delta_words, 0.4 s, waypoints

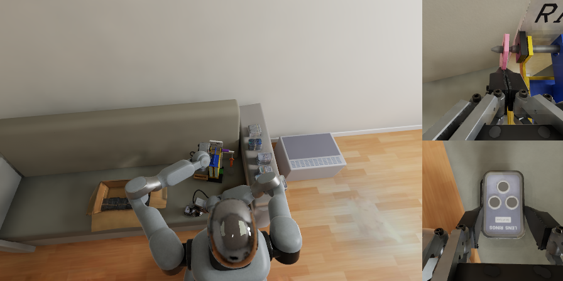R -166 1486 424, -51 85 15, 27 -1 96, 51. L -60 1249 740, 8 78 62, 99 1 -14, 4. Camera 1534, -2 83 56, 100 3 0

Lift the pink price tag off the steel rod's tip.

R near 2 tipaway 0 open 21 L right 2 cw 1 close 4
